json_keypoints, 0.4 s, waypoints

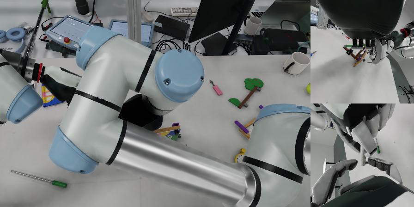R 448 106 255, -29 85 -44, 49 -26 -83, 23, tips 24 110 202, 29 146 205, 11 102 144, -14 105 142, -31 108 141. L 451 127 247, -71 -26 -65, 54 -80 -27, 13, tips -28 104 208, -30 132 208, -15 98 148, 10 103 143, 26 109 141. Camera 189 -13 804, 52 -6 -85, -5 -100 4
{"right": {"points": [482.3, 3.8, 307.5, 437.0, 111.7, 273.4, 458.1, 100.4, 237.2], "thumb": [23.9, 110.4, 202.2], "index": [29.3, 146.0, 204.7], "middle": [11.0, 102.3, 144.2], "ring": [-14.0, 104.6, 142.1], "little": [-31.4, 107.9, 141.2]}, "left": {"points": [536.6, 158.5, 324.9, 459.9, 113.9, 242.5, 442.4, 139.8, 251.2], "thumb": [-27.7, 103.8, 207.8], "index": [-30.3, 131.7, 208.1], "middle": [-14.5, 97.9, 147.9], "ring": [9.8, 103.3, 143.4], "little": [26.4, 108.6, 140.5]}}

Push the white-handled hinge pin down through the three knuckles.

{"right": {"points": [491.0, -22.0, 320.2, 444.0, 86.8, 289.0, 468.3, 73.8, 247.1], "thumb": [23.7, 110.8, 201.9], "index": [29.3, 145.2, 204.4]}, "left": {"points": [536.5, 158.7, 325.0, 456.6, 118.8, 244.2, 445.8, 134.8, 249.5], "thumb": [-27.8, 103.4, 208.0], "index": [-30.3, 132.0, 208.3], "ring": [9.7, 103.3, 143.1]}}
